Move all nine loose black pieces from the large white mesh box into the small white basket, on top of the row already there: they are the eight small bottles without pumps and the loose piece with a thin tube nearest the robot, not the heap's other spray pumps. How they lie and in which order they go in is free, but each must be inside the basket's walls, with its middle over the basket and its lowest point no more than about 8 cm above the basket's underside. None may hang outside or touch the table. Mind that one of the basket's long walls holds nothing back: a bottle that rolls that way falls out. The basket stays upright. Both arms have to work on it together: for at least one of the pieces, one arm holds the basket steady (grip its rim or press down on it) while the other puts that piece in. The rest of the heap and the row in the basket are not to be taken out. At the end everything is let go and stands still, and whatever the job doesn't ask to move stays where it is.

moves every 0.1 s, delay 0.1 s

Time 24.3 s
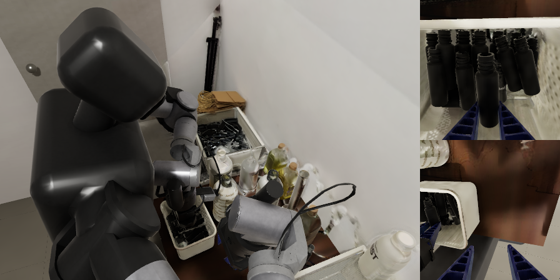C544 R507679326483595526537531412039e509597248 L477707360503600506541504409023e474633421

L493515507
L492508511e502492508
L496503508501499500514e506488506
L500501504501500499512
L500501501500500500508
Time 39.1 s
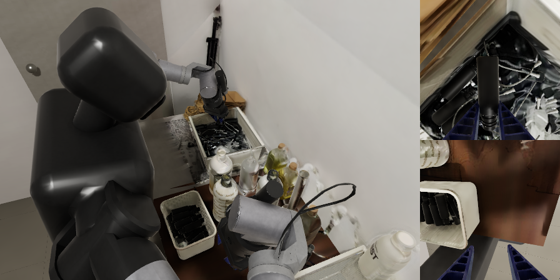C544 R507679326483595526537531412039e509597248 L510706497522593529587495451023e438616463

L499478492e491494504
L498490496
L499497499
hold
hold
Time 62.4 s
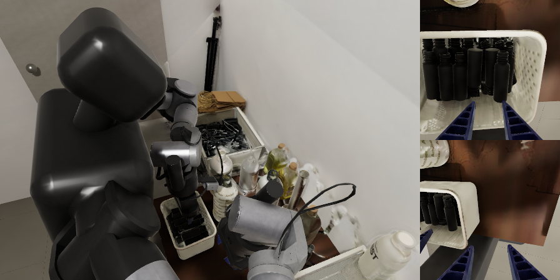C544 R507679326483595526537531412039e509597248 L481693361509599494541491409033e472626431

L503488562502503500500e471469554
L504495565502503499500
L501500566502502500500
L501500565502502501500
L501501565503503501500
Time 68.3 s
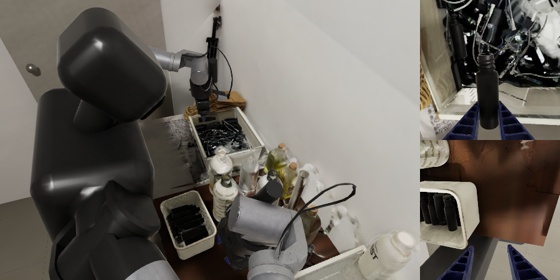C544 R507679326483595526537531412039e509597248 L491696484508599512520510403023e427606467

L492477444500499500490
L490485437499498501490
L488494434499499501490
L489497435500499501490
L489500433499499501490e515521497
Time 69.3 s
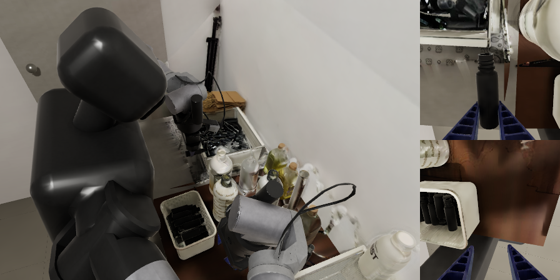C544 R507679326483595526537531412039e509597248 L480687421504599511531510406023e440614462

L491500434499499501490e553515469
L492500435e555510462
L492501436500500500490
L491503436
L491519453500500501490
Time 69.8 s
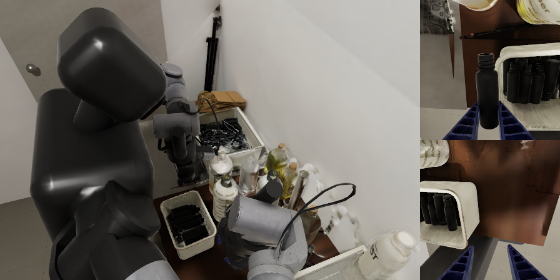C544 R507679326483595526537531412039e509597248 L475687387503599510535508407023e463623445

L491534469e516508473
L489540486501499501490e507503488
L492539496
L493530500
L494522500
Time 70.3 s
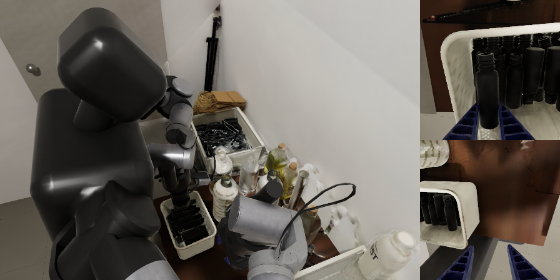C544 R507679326483595526537531412039e509597248 L472703375503599510535508407023e470628433

L498511499500500500514e507491498
L498504499500500500512e510485498
L501500502501500499508
hold
hold
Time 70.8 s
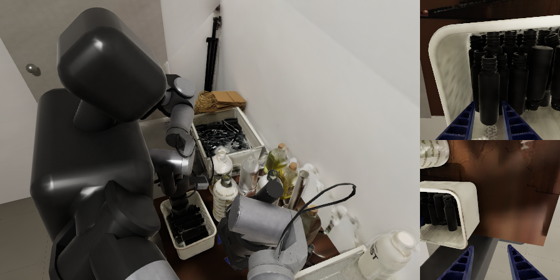C544 R507679326483595526537531412039e509597248 L471707375503599510535508407033e472627433

hold
L502490501
L504478502
L510461505500500500500
L512451509e509458510
L518463530501501500500e498455525
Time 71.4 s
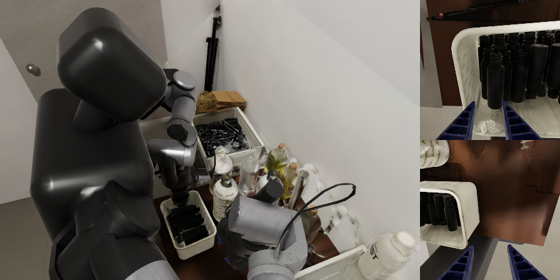C544 R507679326483595526537531412039e509597248 L472696377501599511535510407033e472621436

L520479550504502499500
L517492562506501500500
L515497562505502501500
L514502564505501501500
L513504564504500501500
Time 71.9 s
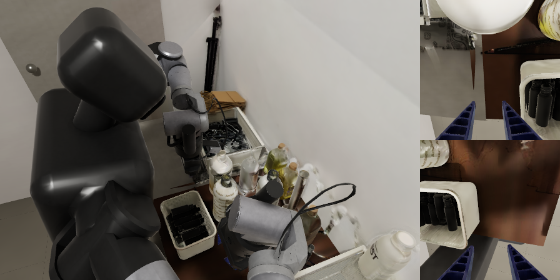C544 R507679326483595526537531412039e509597248 L481688404501598518530517406033e463605451

L513504564504500501500
L513504565504500500500
L513505565504500500500
L513506566505500501500
L513505566505500501500
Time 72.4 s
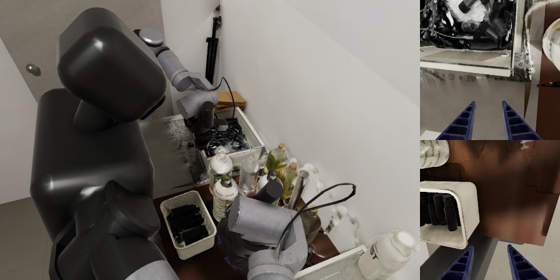C544 R507679326483595526537531412039e509597248 L488690438501597525527524407033e447599462

L513505566504500500500
L513505566504500500500e486505505
L513505566504500500500e491509503
L513505565504500500500
L513505566505500500500
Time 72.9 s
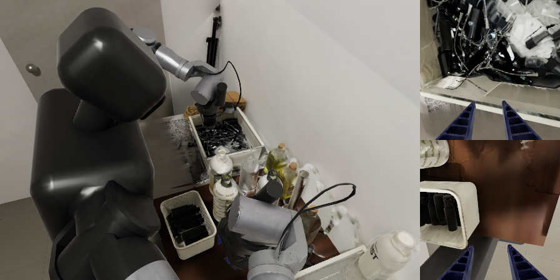C544 R507679326483595526537531412039e509597248 L496692471501595532523531408033e441600464

L511516560504499500500
L508528554503499500500
L503539540
L499544528
L498535516
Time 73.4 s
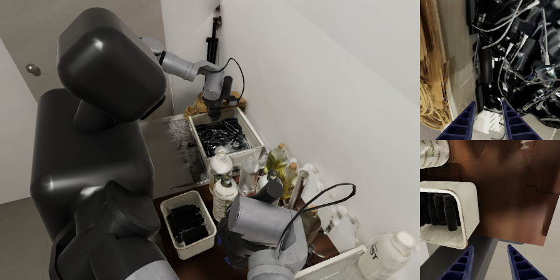C544 R507679326483595526537531412039e509597248 L501704496502593537523535409033e445608462

L497523512
L500510506e502513496
L499504501e499508498
hold
hold
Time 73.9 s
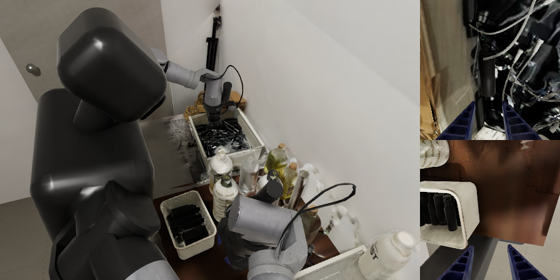C544 R507679326483595526537531412039e509597248 L500712500502593537523536410033e447615460

hold
L500509502497500498500
L500517506495500496500
L498523510495498495500
L500525509494498495500
L500521507496499497500
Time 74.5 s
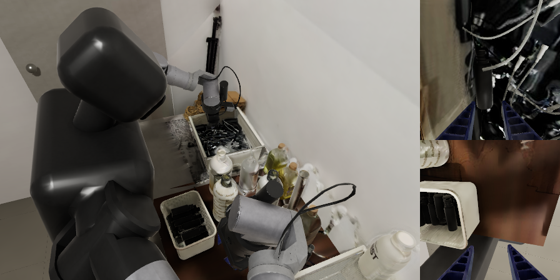C544 R507679326483595526537531412039e509597248 L501720502507595530525528407033e447619458

L499514508
L501511503
L501510501
L501506499500499500477
L500502501500499500477
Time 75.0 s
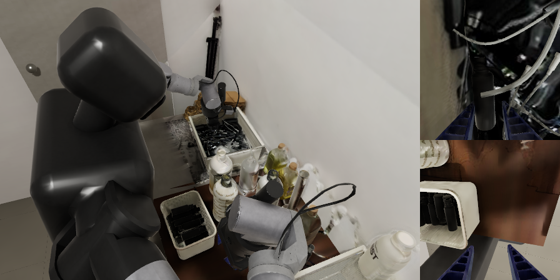C544 R507679326483595526537531412039e509597248 L501726504508595529526526407029e450625454

L500500500500500500487
L501499500500500500488
L500491497500500500488
L499483495500500500488
L500468490
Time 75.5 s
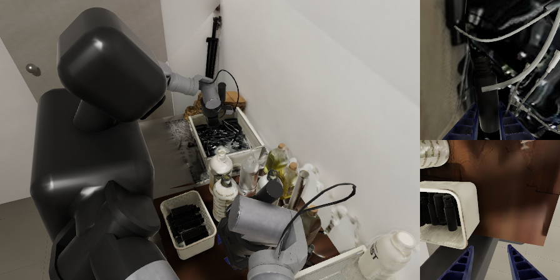C544 R507679326483595526537531412039e509597248 L501725504508595529527526407023e449623456

L500458485
L501452483
L500453482
L501464486e485483508
L502475490e489491505
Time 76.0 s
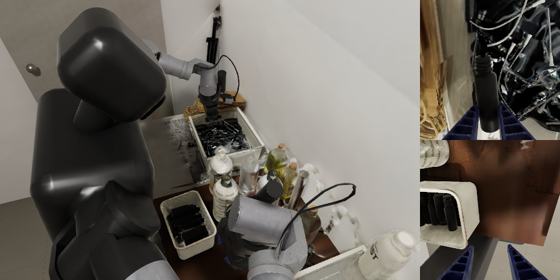C544 R507679326483595526537531412039e509597248 L499704497507595529527526407023e440609464

L500489493
L500496498
hold
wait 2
L499493491
L496486481499499500490
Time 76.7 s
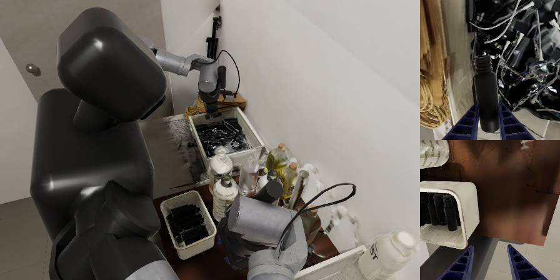C544 R507679326483595526537531412039e509597248 L499699495508596529526526407023e437606465

L494477465498500500490
L491471454497500500490
L490477442496500500490
L488485436496500500490
L486494433496500500490
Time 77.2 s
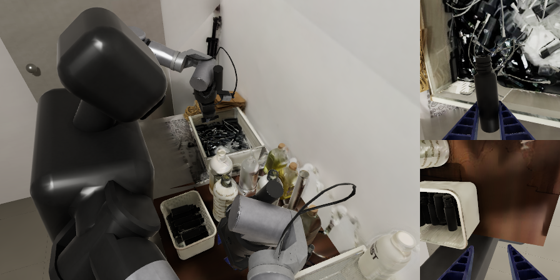C544 R507679326483595526537531412039e509597248 L494688473507597524530521407023e432600467

L486498434496500500490
L486500434496500501490e508515498
L486500432496500500490e513519496
L485501432495500500490
L485501433496501500490
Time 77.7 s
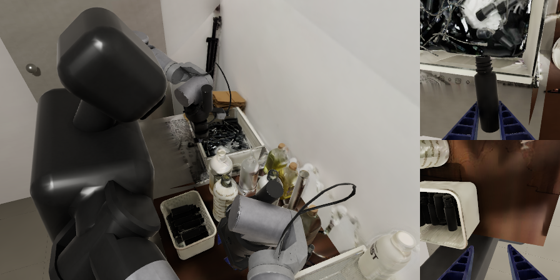C544 R507679326483595526537531412039e509597248 L487687440506598518533515407023e436604465

L486500434496500500490
L485500434496500500490
L487500434496500501490
L490500433496500500490
L494500433495500500490
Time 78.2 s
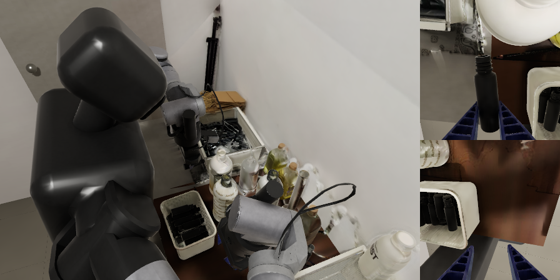C544 R507679326483595526537531412039e509597248 L480687405505599511536508407023e453614456

L497500433495500500490e547505459
L499501434496499500490e546499454
L501501436497500500490
L499518451498500499490
L498533466
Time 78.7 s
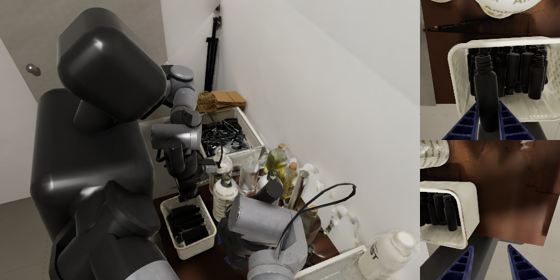C544 R507679326483595526537531412039e509597248 L479688372506600503538500407023e473620436

L494541484501500499490e504512483
L495541494e500509493
L496531502
L495522500
L498511499500500500514
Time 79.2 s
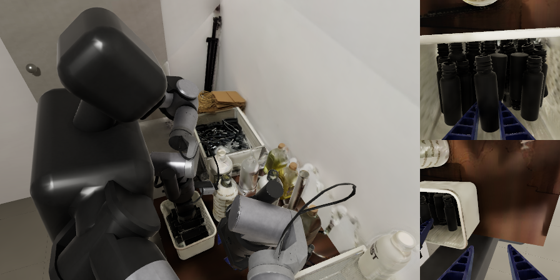C544 R507679326483595526537531412039e509597248 L478705365508600503538500407023e475626428

L498504500500500500511
L499501500500500500508
hold
hold
hold
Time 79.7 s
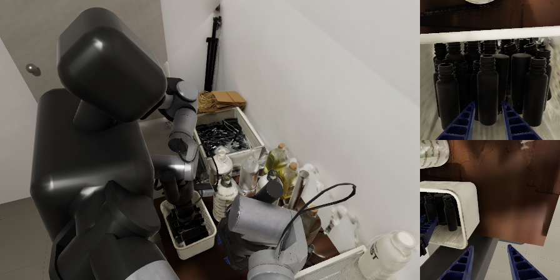C544 R507679326483595526537531412039e509597248 L477707365508600503538500407033e474627428

L500493500
L501485500
L504472501499500501500
L505463502
L507463501499500500500
L505467500499500501500e509471503
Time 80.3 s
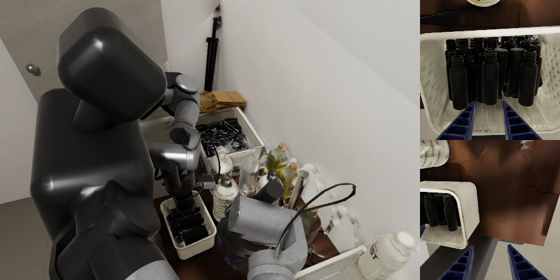C544 R507679326483595526537531412039e509597248 L477696366506600503538500408033e476622429

L504477500e508473502
L505486500
L502494501
L501497501
L501499500
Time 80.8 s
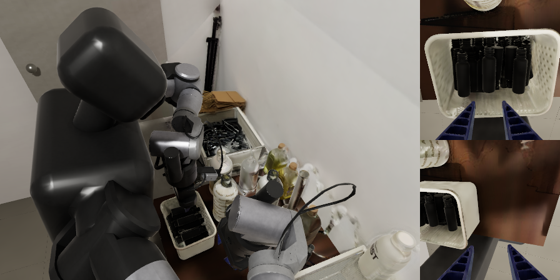C544 R507679326483595526537531412039e509597248 L479687366505600502538500408033e478614430

hold
hold
hold
hold
hold
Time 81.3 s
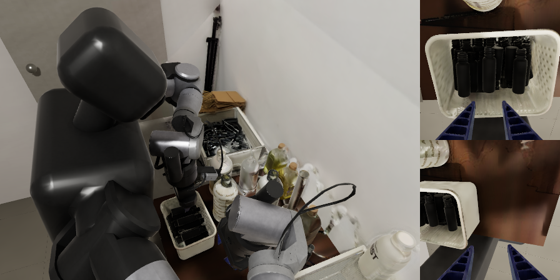C544 R507679326483595526537531412039e509597248 L479687366505600502538500408033e478614430

hold
hold
hold
hold
hold
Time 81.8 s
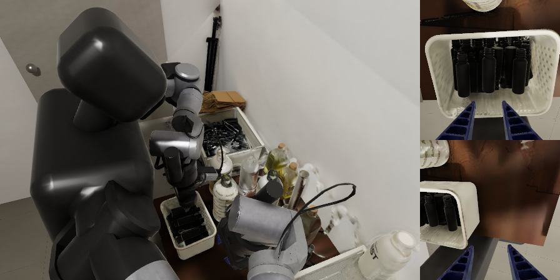C544 R507679326483595526537531412039e509597248 L479687366505600502538500408033e478614430

hold
hold
hold
hold
hold
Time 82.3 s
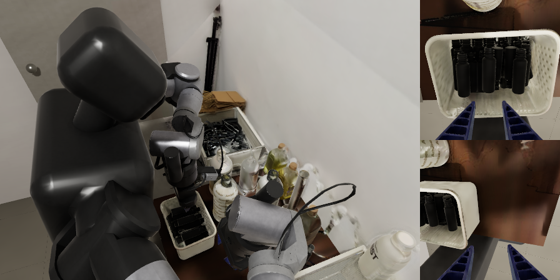C544 R507679326483595526537531412039e509597248 L479687366505600502538500408033e478614430

done
